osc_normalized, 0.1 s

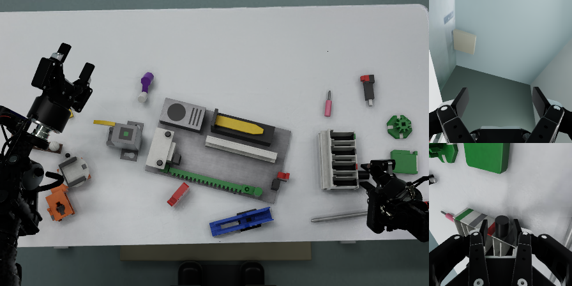R 358 -329 34, 49 25 -83, -86 0 -51, 42. L 586 297 240, 91 -41 4, 9 29 95, 88. Camera 186 27 1243, 21 0 -98, -1 -100 0

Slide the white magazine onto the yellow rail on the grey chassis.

[-0.001, 0.001, -0.006, 0.000, 0.000, 0.000, 0.15, 0.000, 0.000, 0.000, 0.000, 0.000, 0.000, -1.00]
